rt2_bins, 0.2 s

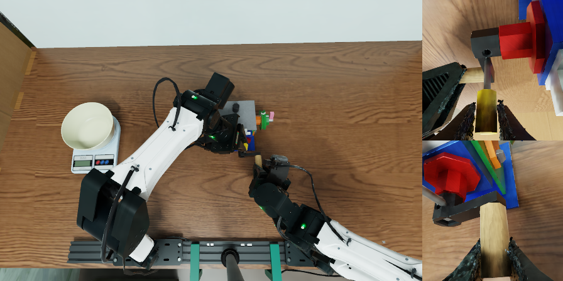R 234 -79 96, 81 21 -55, 1 -94 -34, 18. L 284 -26 160, -12 -58 -81, 98 -19 -1, 13. Camera 68 33 799, 34 4 -94, 0 -100 -4

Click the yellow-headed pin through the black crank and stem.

0 128 128 128 128 128 128 225 128 128 128 128 128 128 255
